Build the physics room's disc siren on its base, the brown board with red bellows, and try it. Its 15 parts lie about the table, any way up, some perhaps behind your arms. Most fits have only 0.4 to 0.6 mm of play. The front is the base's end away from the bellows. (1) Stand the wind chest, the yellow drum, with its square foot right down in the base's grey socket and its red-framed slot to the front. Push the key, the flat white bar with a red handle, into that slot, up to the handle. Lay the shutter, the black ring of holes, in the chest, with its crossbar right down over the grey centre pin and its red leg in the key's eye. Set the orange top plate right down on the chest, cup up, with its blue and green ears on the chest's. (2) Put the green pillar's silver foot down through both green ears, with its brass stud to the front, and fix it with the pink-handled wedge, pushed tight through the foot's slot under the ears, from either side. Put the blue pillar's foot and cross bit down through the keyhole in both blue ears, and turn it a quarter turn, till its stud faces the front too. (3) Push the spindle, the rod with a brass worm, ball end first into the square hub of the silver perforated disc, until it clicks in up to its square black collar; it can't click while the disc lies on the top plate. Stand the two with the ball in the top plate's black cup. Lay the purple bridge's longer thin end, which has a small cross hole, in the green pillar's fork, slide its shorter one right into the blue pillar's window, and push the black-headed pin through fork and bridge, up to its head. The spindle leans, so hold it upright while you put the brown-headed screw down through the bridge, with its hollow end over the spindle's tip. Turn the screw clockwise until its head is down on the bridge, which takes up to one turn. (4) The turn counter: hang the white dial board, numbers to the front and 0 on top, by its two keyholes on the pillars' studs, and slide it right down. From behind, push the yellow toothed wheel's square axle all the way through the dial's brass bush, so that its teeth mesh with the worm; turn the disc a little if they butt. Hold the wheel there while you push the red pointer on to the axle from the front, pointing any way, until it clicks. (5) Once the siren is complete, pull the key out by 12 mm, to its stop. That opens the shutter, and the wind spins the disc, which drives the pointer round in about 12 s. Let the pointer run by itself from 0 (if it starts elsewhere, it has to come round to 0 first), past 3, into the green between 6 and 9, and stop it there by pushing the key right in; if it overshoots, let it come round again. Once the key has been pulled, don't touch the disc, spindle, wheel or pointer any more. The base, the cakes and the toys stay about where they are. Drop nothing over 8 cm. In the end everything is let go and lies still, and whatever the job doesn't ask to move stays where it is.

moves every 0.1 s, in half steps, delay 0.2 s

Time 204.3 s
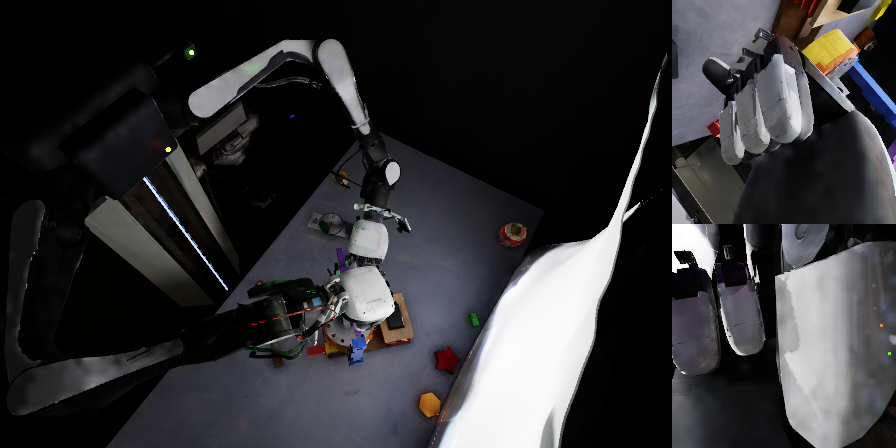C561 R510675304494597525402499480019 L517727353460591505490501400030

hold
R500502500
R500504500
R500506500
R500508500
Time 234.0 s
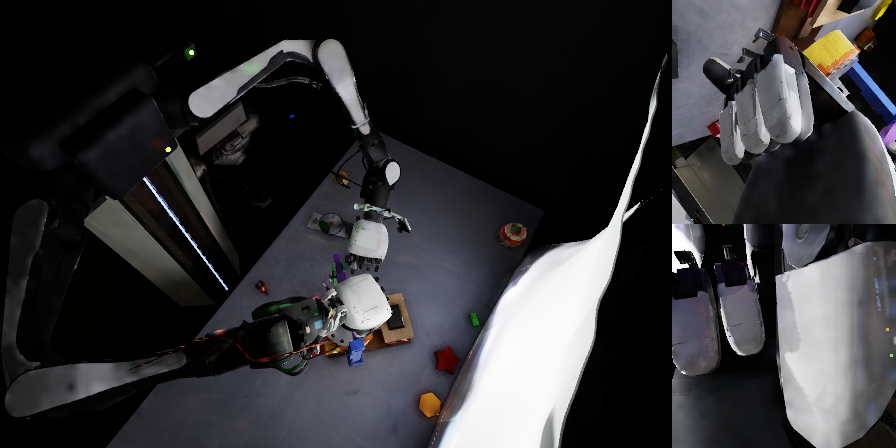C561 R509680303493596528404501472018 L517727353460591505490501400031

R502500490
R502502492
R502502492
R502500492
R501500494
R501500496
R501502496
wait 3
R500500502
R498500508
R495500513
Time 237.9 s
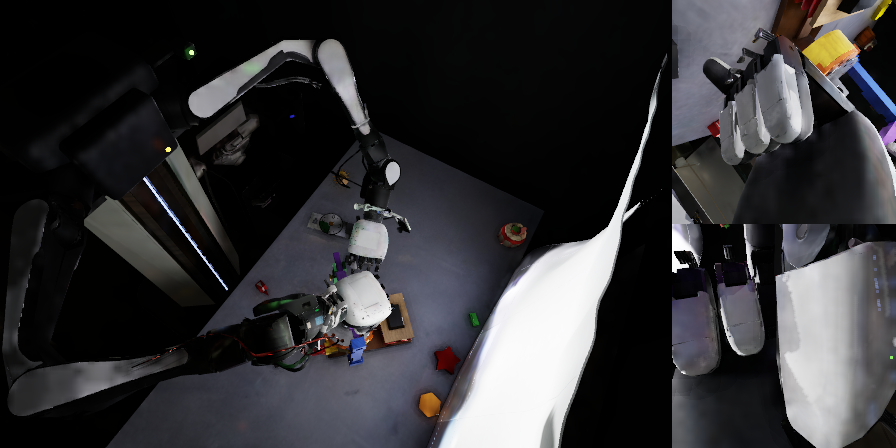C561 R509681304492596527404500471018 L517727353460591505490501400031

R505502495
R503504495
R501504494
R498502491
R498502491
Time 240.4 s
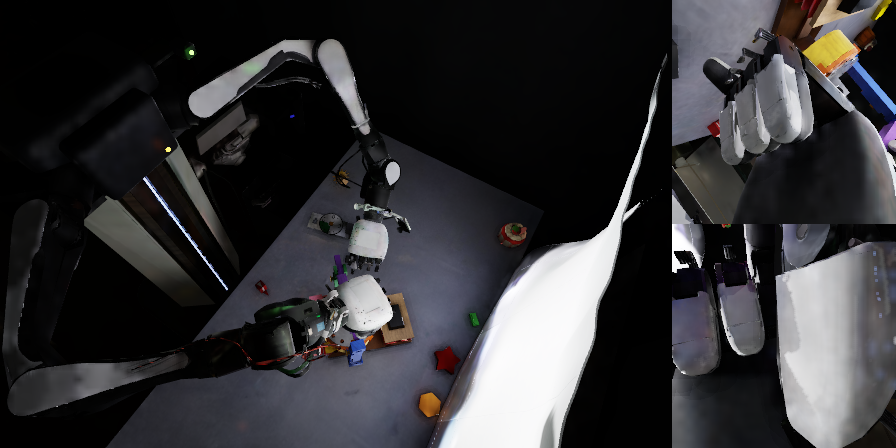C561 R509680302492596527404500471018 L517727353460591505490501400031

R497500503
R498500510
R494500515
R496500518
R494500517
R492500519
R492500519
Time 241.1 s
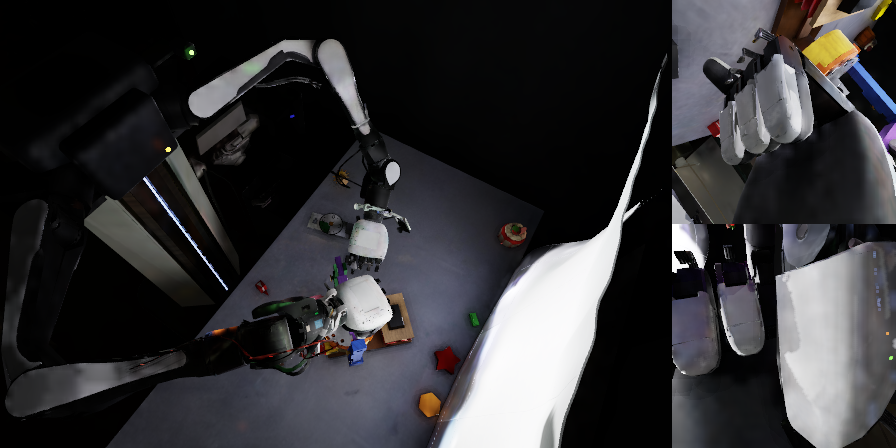C561 R509680302493597525404501472018 L517727353460591505490501400031

R494500517
R494500517
R496500518
R496500518
R496500516
R495500511
R496500509
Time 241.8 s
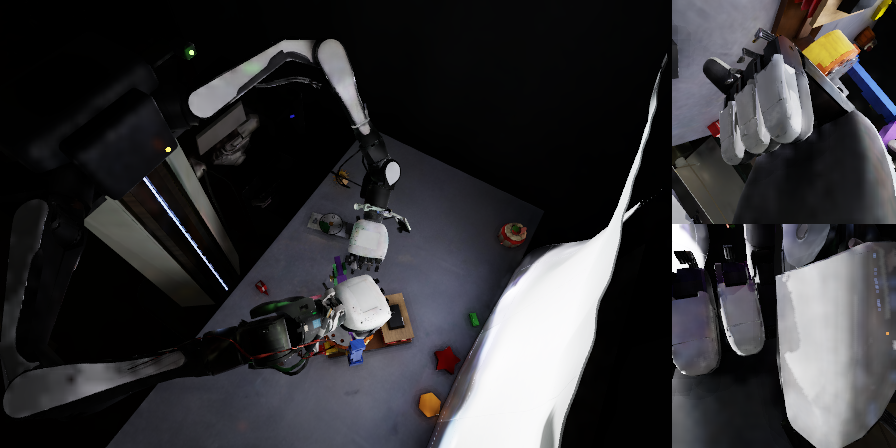C561 R509680302494597525404501472018 L517727353460591505490501400031

R498500508
R499500506
hold
hold
hold
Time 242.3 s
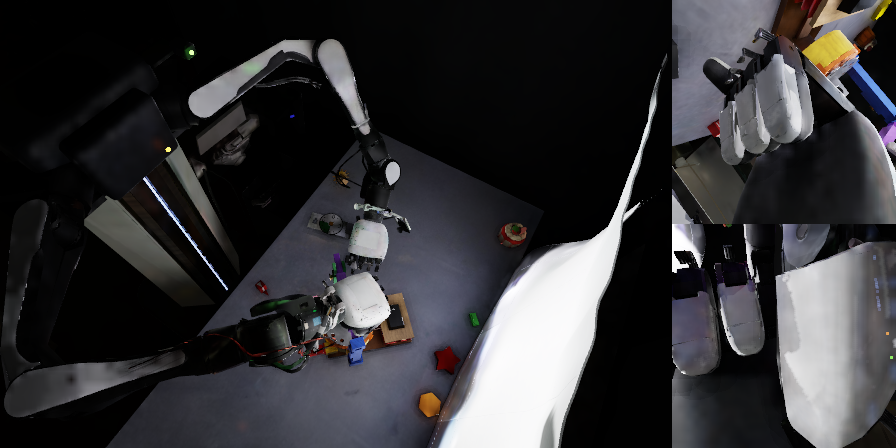C561 R509680303493596526404501472018 L517727353460591505490501400031

hold
R498500502
R497502503498498500490
R498500500
R499502496
R499502494
R500502490
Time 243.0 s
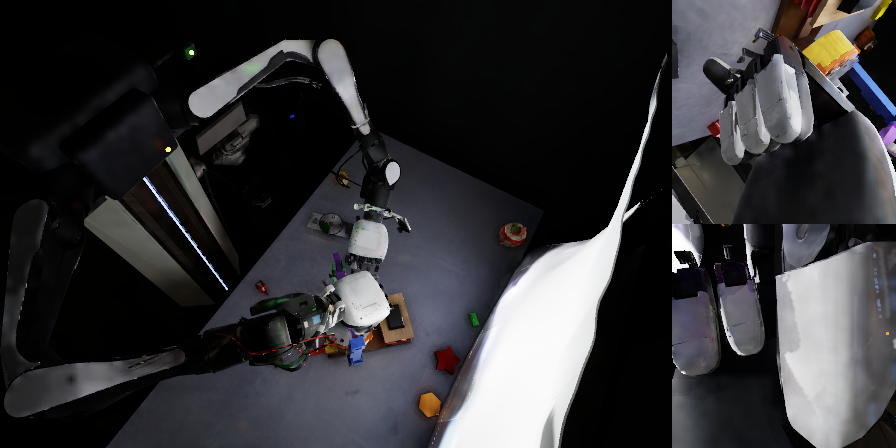C561 R509680304494596526404502471018 L517727353460591505490501400031

R498502491
R498502491
R497500493
R499498494
R501498494
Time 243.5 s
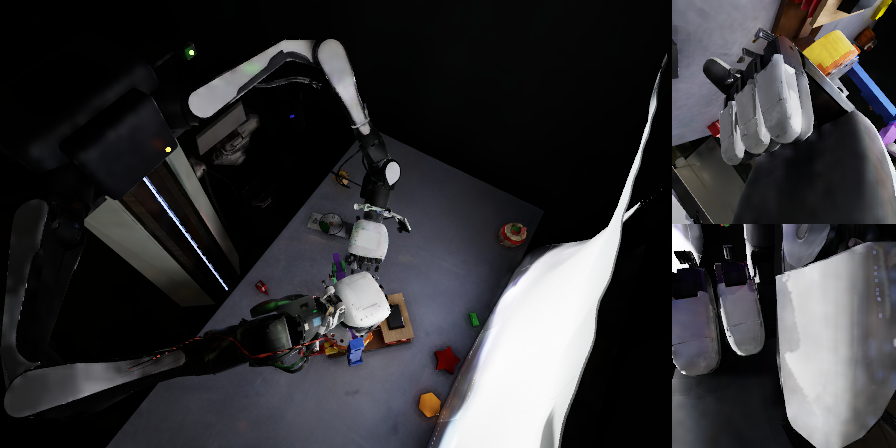C561 R509680303493596526404501471018 L517727353460591505490501400031

R503500495
R503502495
R503504495
R502506492
R502506492
R500504492
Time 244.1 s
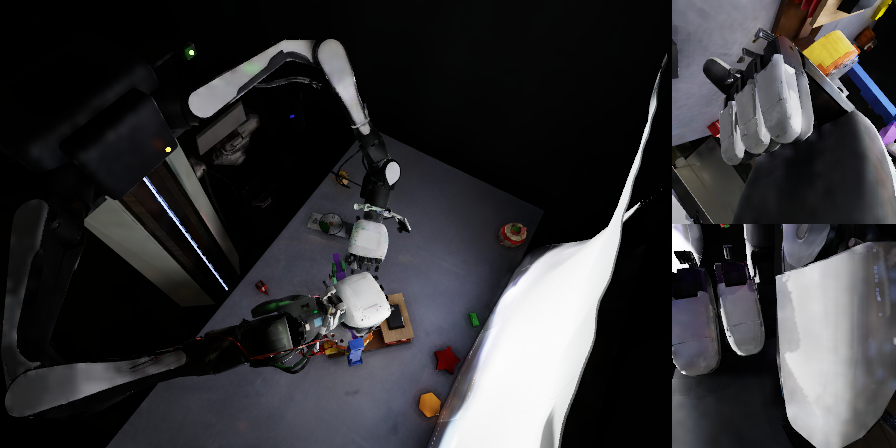C561 R509680303493596526405501470018 L517727353460591505490501400031

R498502491
R498500491
R498498491
R503498486
R508500483
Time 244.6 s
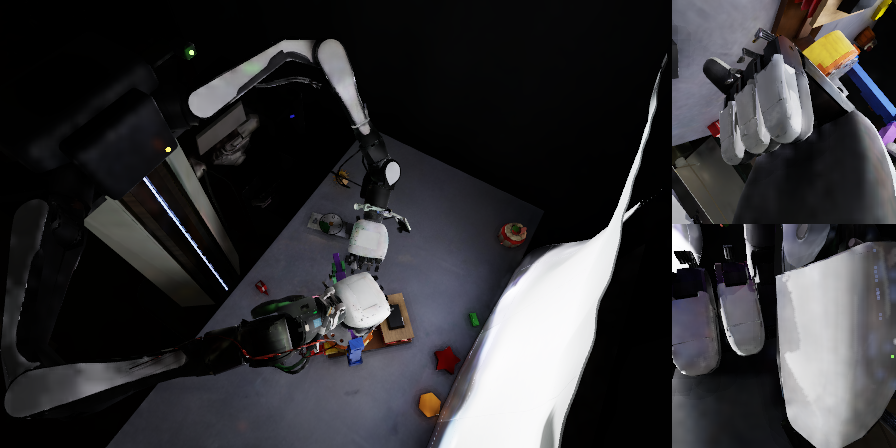C561 R509680303493596527404501471018 L517727353460591505490501400031

R507502485
R505502487
R505500489
R504500491
R504500491
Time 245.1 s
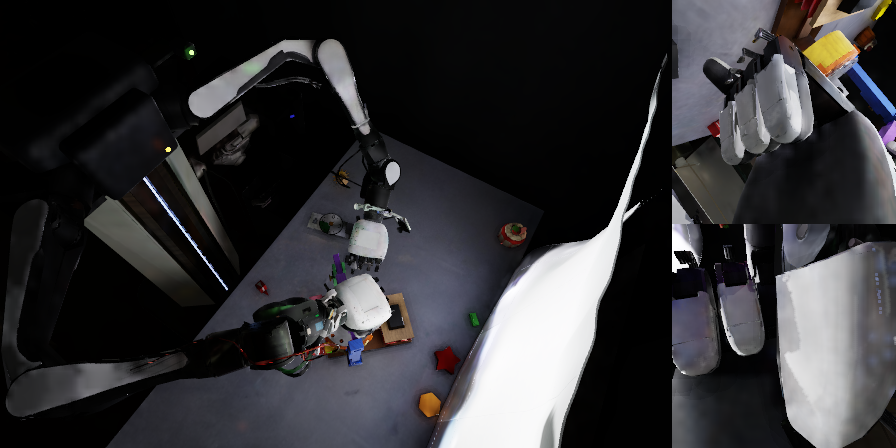C561 R509680303492596527405500470018 L517727353460591505490501400031

R504500491
R504500491
R503500495
R501500496
hold
hold
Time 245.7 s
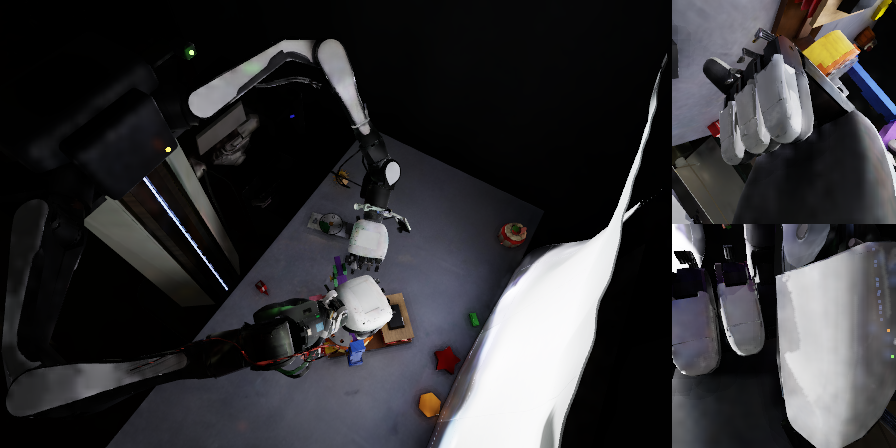C561 R509680302493596526405500470018 L517727353460591505490501400031

hold
hold
R498498500502500498490
R500500498500500502490
R503502495497502505490
R503502497498498502490
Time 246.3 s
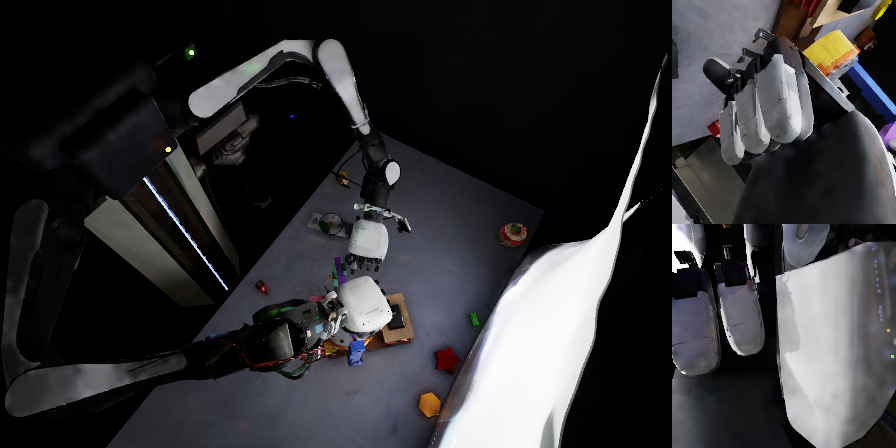C561 R509681301493596526404501471018 L517727353460591505490501400031

R501502496499494494490
R501500496503498497490
R499500494502502502490
hold
hold
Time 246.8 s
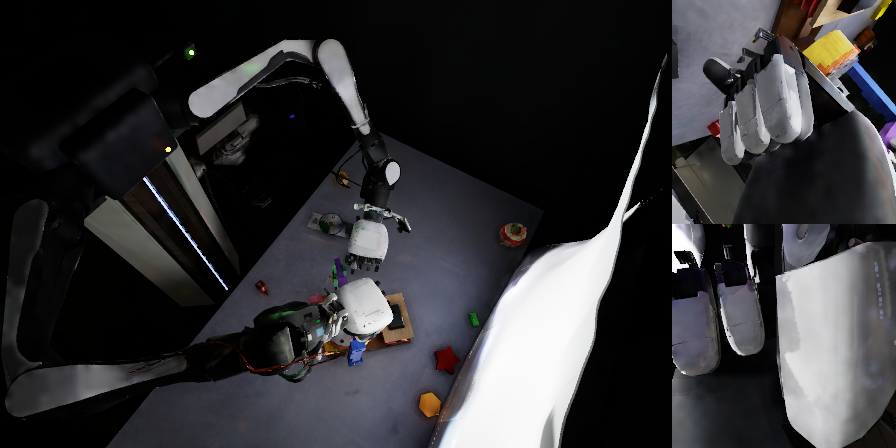C561 R509681300492596526405500470018 L517727353460591505490501400031

hold
hold
R502500498
R503498497
R501498494
R502498492
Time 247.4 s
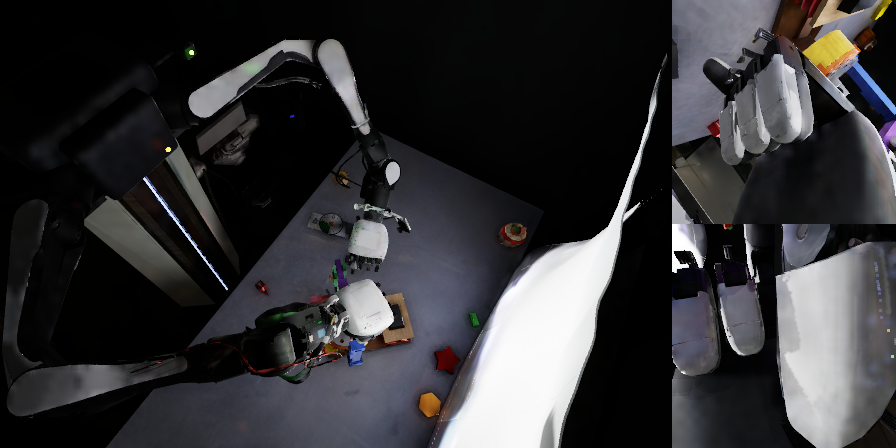C561 R510681300492596525405500469018 L517727353460591505490501400031

R502500492
R502500492
R501500494
R501500494
R501500494
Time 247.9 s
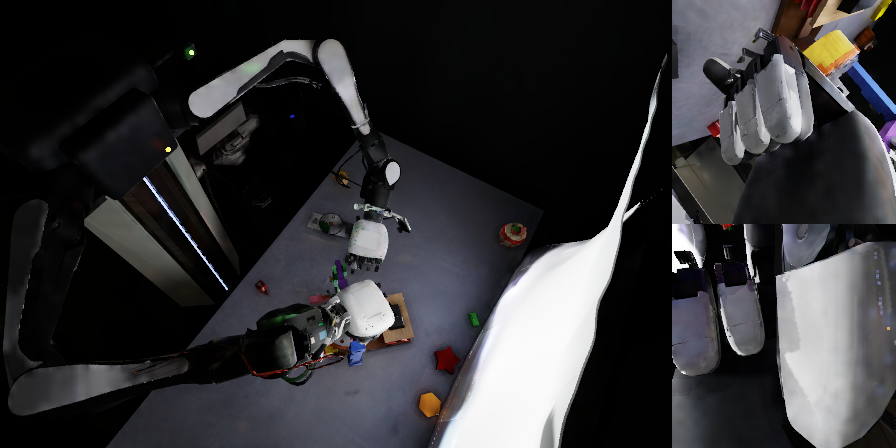C561 R510680299491596526405500469018 L517727353460591505490501400031

R501500494
R501500494
R501500496
R501500496
R501500496
R501500496
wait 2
R500498500502498498490
R499496504505498497490
R500498502502500502490
R500500500499500506490
R502498498
R500498498502496498490
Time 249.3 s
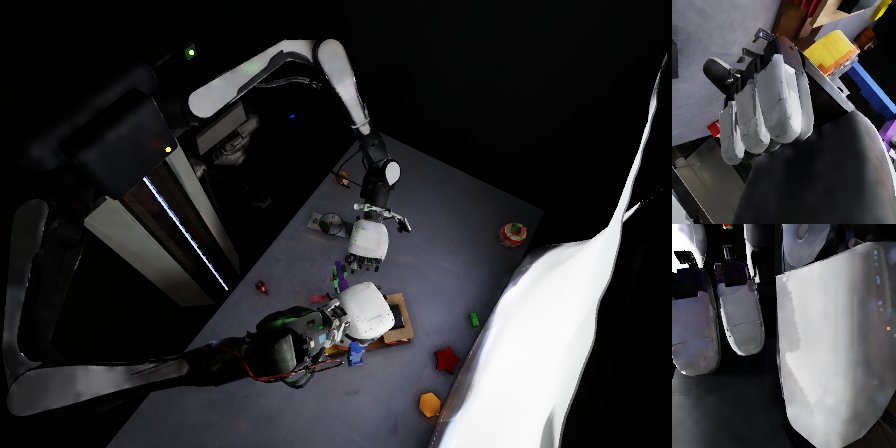C561 R510680299491596526405499469018 L517727353460591505490501400031

hold
hold
hold
R499498506
R500498510
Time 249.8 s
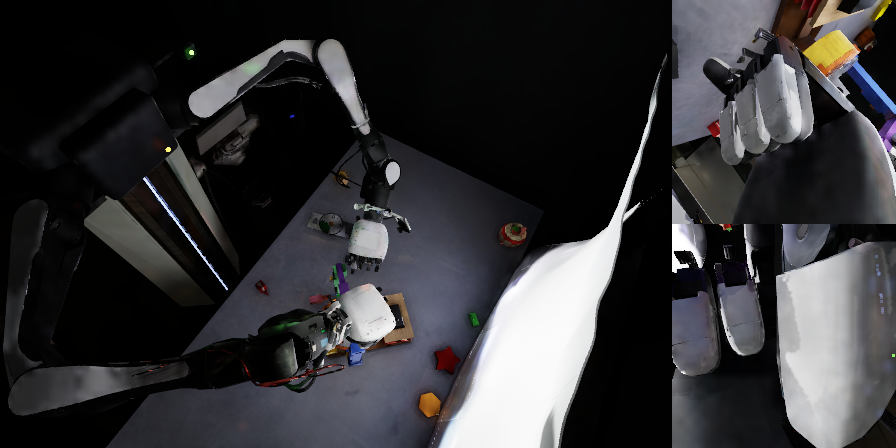C561 R510681297491596526405500468018 L517727353460591505490501400031

R500498510
R500498508
R499498506
R499500504
hold
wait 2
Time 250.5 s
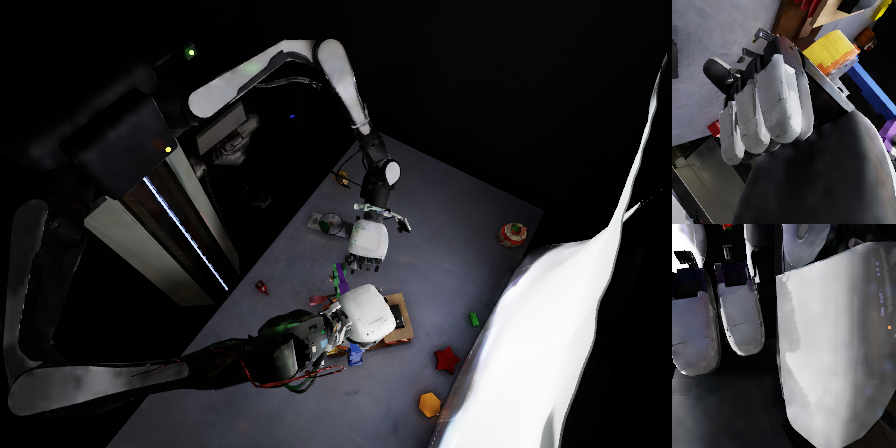C561 R510680297491596526405500468018 L517727353460591505490501400032

R500500500500500500523
R500500500500500500523
R500500500500500500519
R500500500498500500511
R500500500498500500508
R500500500500500500507
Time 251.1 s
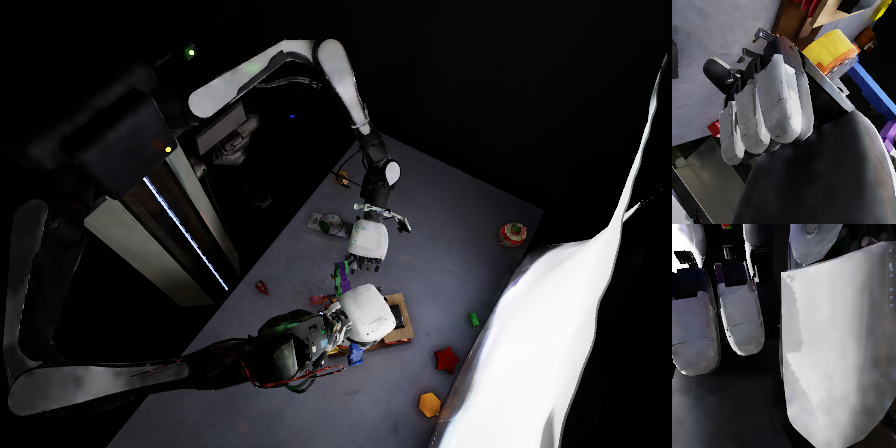C561 R510680297491596526405500468029 L517727353460591505490501400032

R500498500500500500506
R500500500500502500505
R503480495500500500505 L476498497499498512467
R504464491500500498505 L452496493499494522467
R507454487500500498505 L432492491499490533480
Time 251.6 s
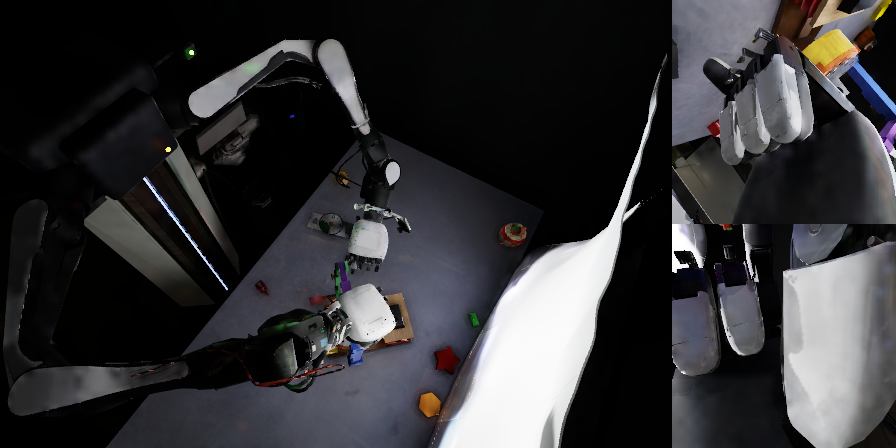C561 R510678298491596526405500467030 L515726353456590504492500400013

R506458485500500498505 L422488490499490539500
R502476490500500500505 L450492495500494525500
R501490496500502500505 L452490493501494523500
R500500498500500502505 L439486490501490533500
L427480489501490539500
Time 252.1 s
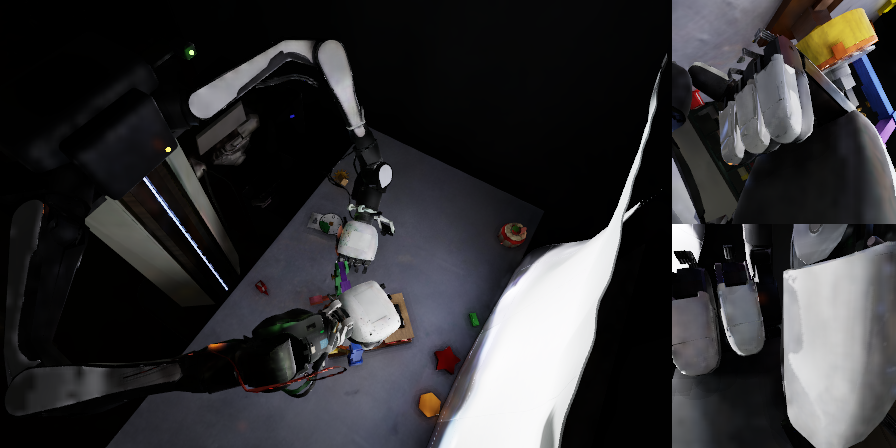C561 R511671296492596527405501468030 L501724351434576499500500400000

L427478489501490539500
L429474488501492539500
L431472488501490541500
L435472487501490539500
L435470487503490540500
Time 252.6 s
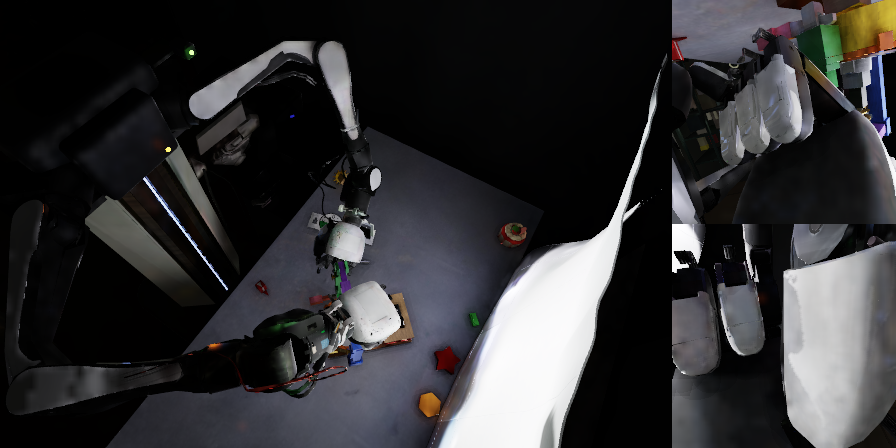C561 R511671295492596526405501467031 L485718348413549493510503401000

L437468488503492540500
L440466486501492541500
L444466485501490541500
L448464484503490542500
L451464482503492540500
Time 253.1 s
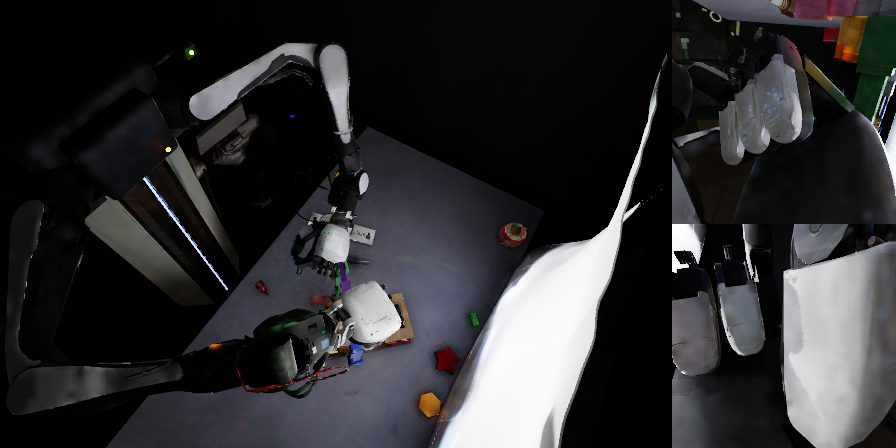C561 R511671295491596526405501467031 L472709345403517485517510402000

L453464483501492539500
L457464482501490541500
L459464480501490541500
L464464479501492541500
L466464478501492541500
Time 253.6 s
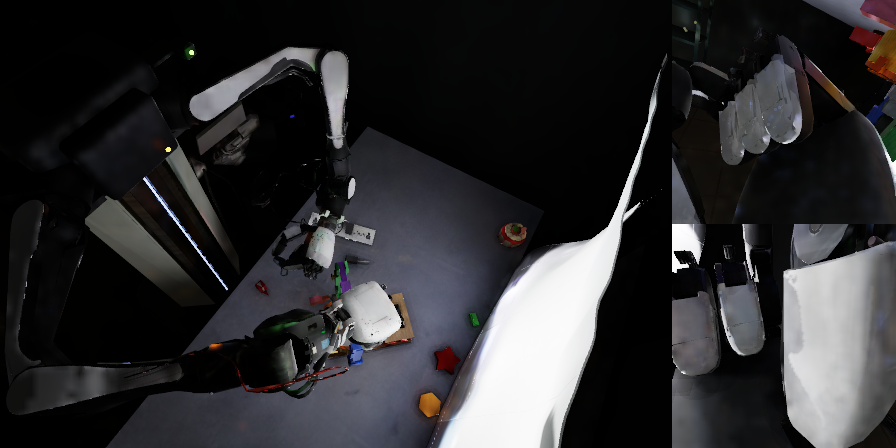C561 R511671295491596526405501467031 L464701341403488477521517404000

L472468477501492541500
L475470476501492541500
L478472472501490541500
L478472472501490541500
L482474471498490543500
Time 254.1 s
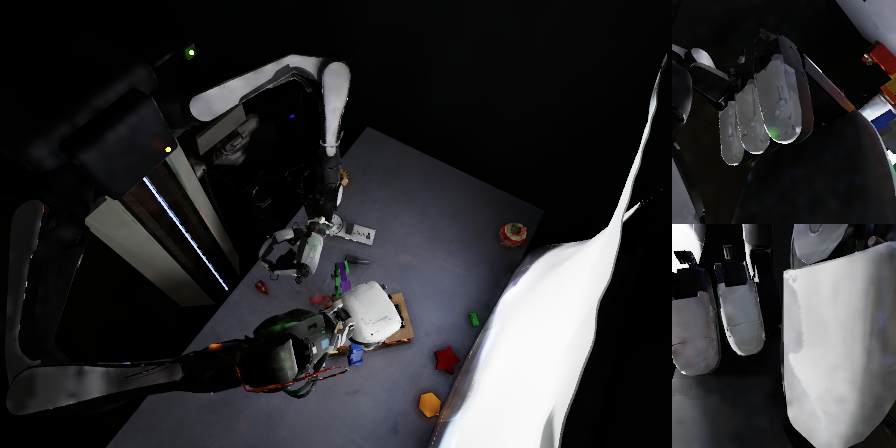C561 R511671295491596526405501467031 L459692334417454468522526406000

L484476470498492543500
L489480467498492543500
L492482465499490541500
L496484462497490540500
L499484461496490542500
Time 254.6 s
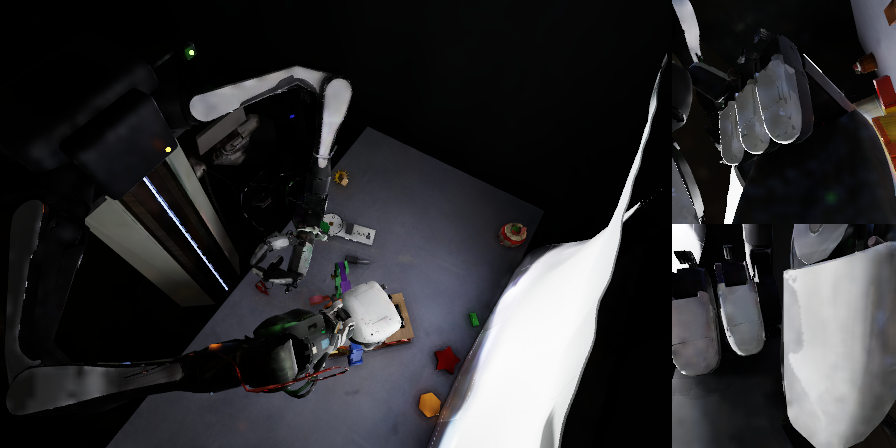C561 R511671295491596526405501467031 L458687327441429461520534408000

L498486463495490538500
L501492469497492532500
L501494476496494528500
L500496484496496516500
L499496485499498512500
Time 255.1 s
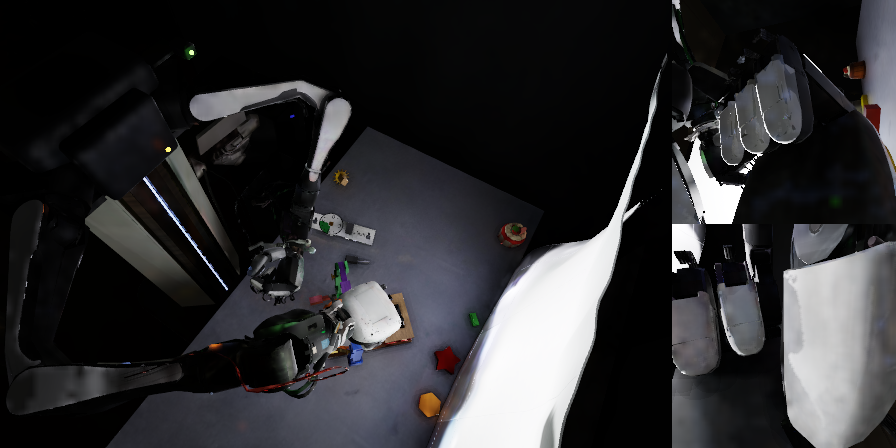C561 R511671295491596526405501467031 L459684320464416460517537408000

L503496486499496514500
L505496487499496514500
L503498486499496514500
L503496486497496514500
L503496486497496512500
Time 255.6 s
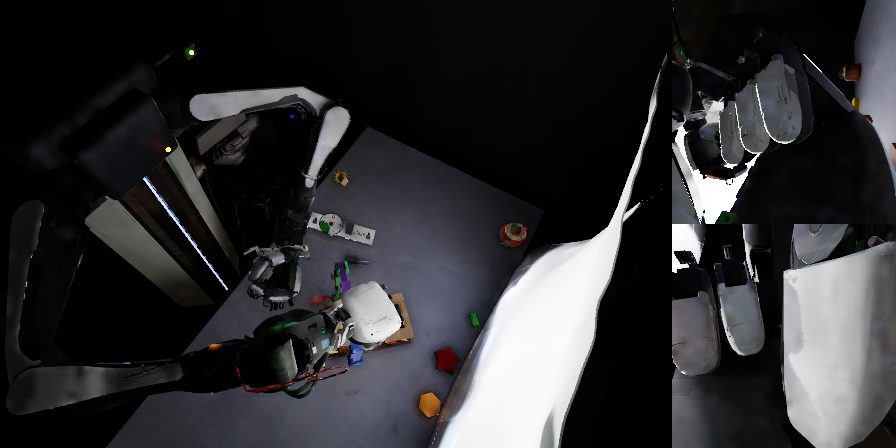C561 R511671295491596526405501467031 L459684318475412459516538409000

L500498492498498508500
L499500496
hold
hold
hold
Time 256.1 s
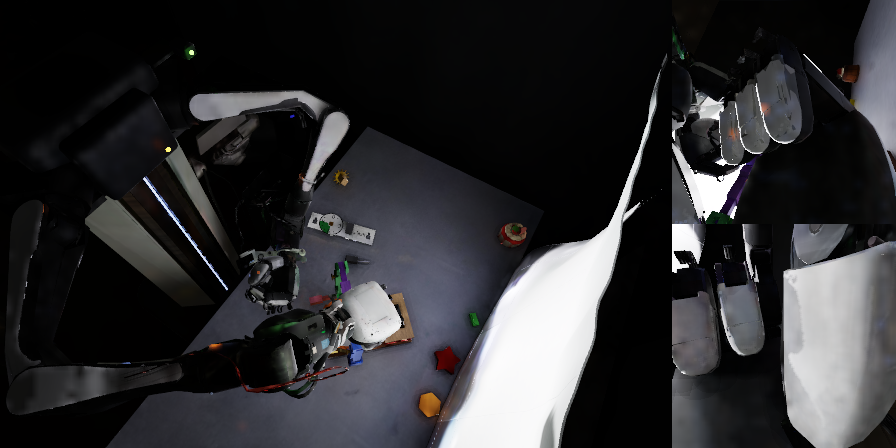C561 R511671295491596526405501467031 L460683316480411460515538409000

hold
L509496488498496516500
L518494475497492530500
L519496470497490538500
L517498471497490540500
L516502473497490540500
L518502473495490540500
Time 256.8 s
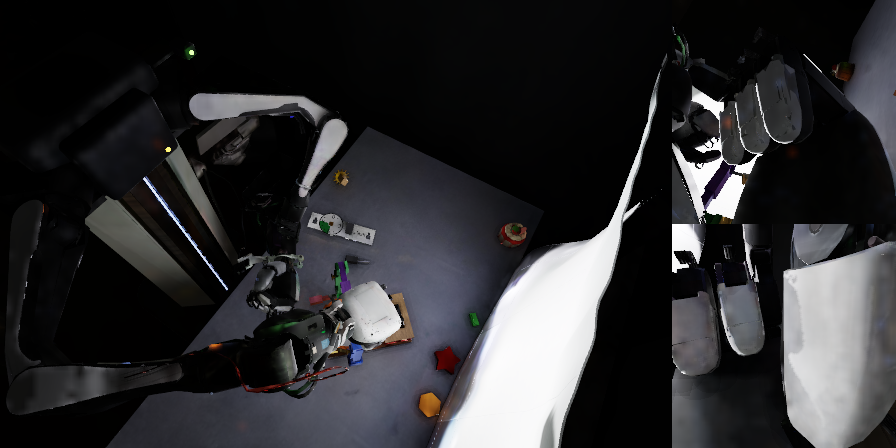C561 R511671295491596526405501467031 L465683311505408460512540409000

L520504476495490540500
L521506480495490540500
L521510482497490540500
L522512485497490538500
L522514486497490538500
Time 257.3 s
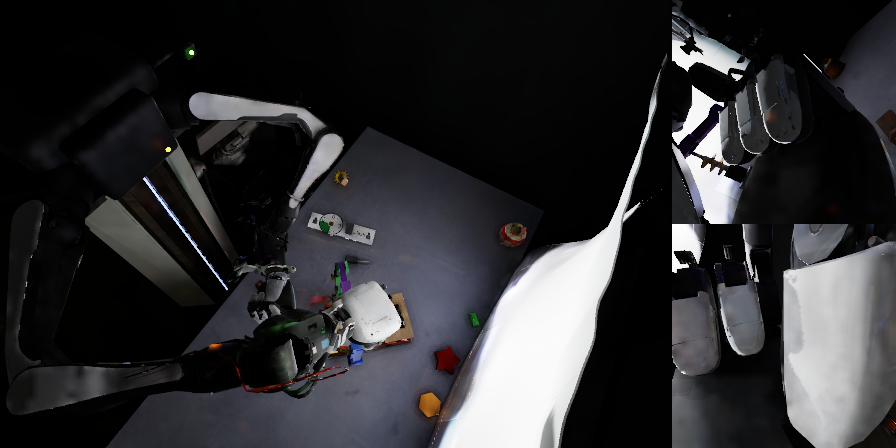C561 R511671295491596526405501467031 L473684306543416465507541409000

L521516488495490540500
L521518490495488540500
L518520492495488538500
L517524496495490538500
L517526498495490540500
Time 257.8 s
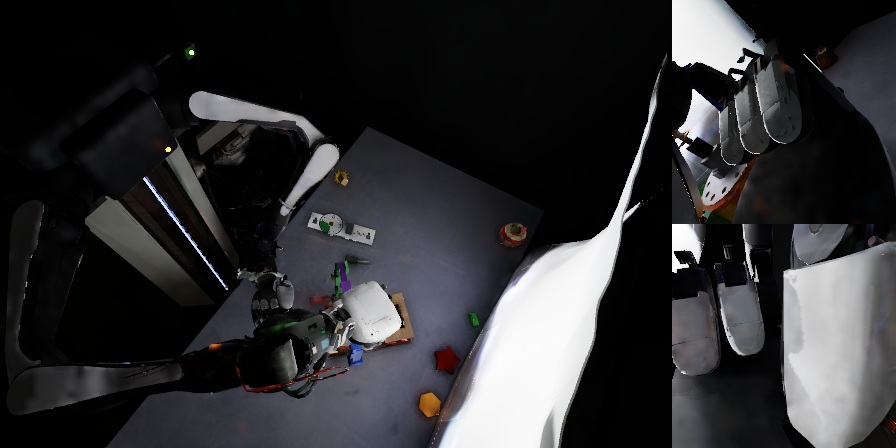C561 R511671295491596526405501467031 L479688305569433473503540408000

L515528499497488540500
L514528501497488538500
L510530502495488538500
L509532504495488538500
L506534508495488538500
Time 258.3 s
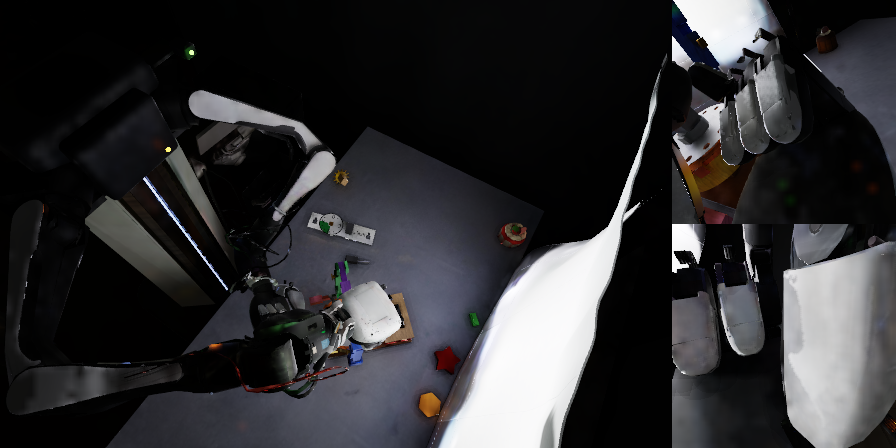C561 R511671295491596526405501467031 L485696305590459484500537407000

L502536509495488538500
L500538510495488538500
L497538512495486538500
L495540513495486538500
L493540515495486538500
